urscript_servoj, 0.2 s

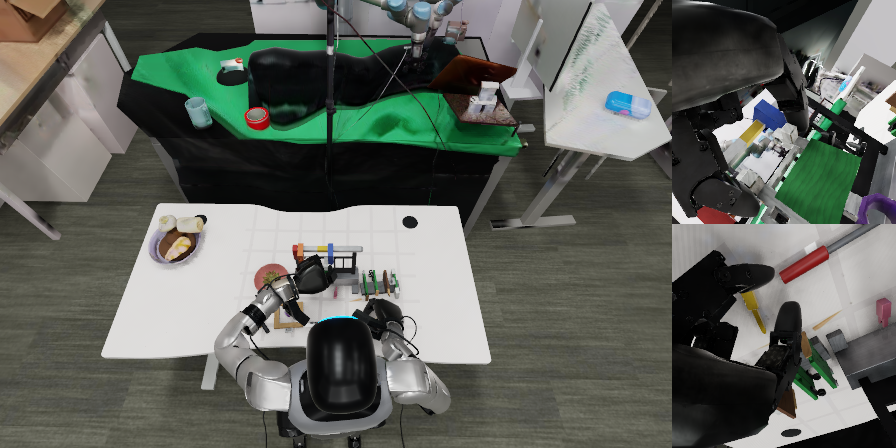R joints 6 -30 31 -19 -28 45 -6, 241 -106 38, 4 50 -87, 100 -8 0, 25, tips -8 72 127, 0 106 126, -44 50 62. L joints -41 42 -51 6 87 -10 29, 360 38 167, 77 -9 -64, 11 99 -1, 67, tips -18 -46 127, -20 -126 126, -52 -47 58. Camera -146 11 1138, 57 -3 -82, -7 -100 -1
servoj([0.1065, -0.5320, 0.5481, -0.3385, -0.4829, 0.7907, -0.0999]) # right
rq_move(194) # right
set_thumb([-0.008, 0.072, 0.127]) # right
set_index([0.000, 0.106, 0.126]) # right
set_middle([-0.044, 0.050, 0.062]) # right
servoj([-0.7242, 0.7352, -0.8977, 0.1079, 1.5130, -0.1728, 0.5092]) # left
rq_move(85) # left
set_thumb([-0.018, -0.046, 0.127]) # left
set_index([-0.020, -0.126, 0.126]) # left
set_middle([-0.052, -0.047, 0.058]) # left

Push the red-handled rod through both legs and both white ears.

servoj([0.1071, -0.5287, 0.5525, -0.3338, -0.4836, 0.7903, -0.1035]) # right
rq_move(201) # right
set_index([0.000, 0.107, 0.126]) # right
rq_move(197) # left
